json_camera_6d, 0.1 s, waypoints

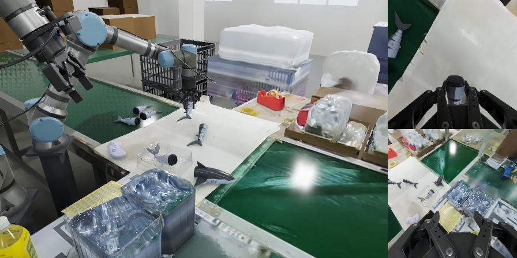R -275 -87 677, 47 76 45, 8 47 -88, 88. L -26 -122 1440, 0 88 47, 100 0 -1, 46. Camera 681, 0 -88 -47
{"right": {"position": [-0.275, -0.087, 0.677], "rotation": [0.877, -0.453, -0.160, 0.083, 0.472, -0.878], "gripper": 0.088}, "left": {"position": [-0.026, -0.122, 1.440], "rotation": [0.012, -0.471, 0.882, 1.000, 0.005, -0.011], "gripper": 0.046}}

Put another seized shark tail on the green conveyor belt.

{"right": {"position": [-0.275, -0.087, 0.677], "rotation": [0.877, -0.453, -0.160, 0.083, 0.472, -0.878], "gripper": 0.088}, "left": {"position": [-0.085, -0.164, 1.554], "rotation": [0.006, -0.468, 0.884, 1.000, 0.006, -0.003], "gripper": 0.010}}
